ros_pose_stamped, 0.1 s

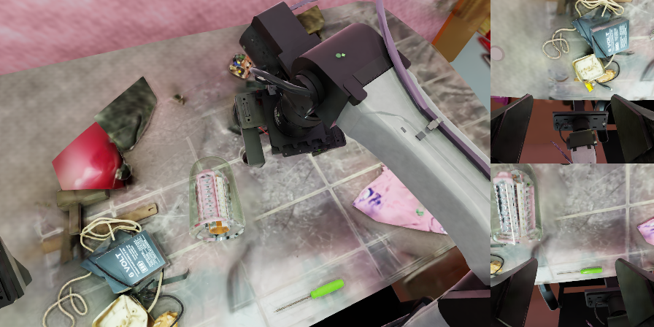R 337 -139 219, 31 -2 -95, -15 -99 -2, 87. L 272 272 306, 45 -2 -89, 1 -100 2, 87. Camera 124 14 725, 39 -16 -91, -37 -93 0
right_pose: {position: {x: 0.3375, y: -0.1394, z: 0.2190}, orientation: {x: -0.984, y: 0.075, z: -0.160, w: 0.000}}
right_gripper: {position: 0.0870}
left_pose: {position: {x: 0.2717, y: 0.2723, z: 0.3056}, orientation: {x: 0.973, y: 0.006, z: 0.229, w: 0.011}}
left_gripper: {position: 0.0870}

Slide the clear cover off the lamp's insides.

right_pose: {position: {x: 0.3578, y: -0.1091, z: 0.2014}, orientation: {x: -0.983, y: 0.109, z: -0.150, w: -0.010}}
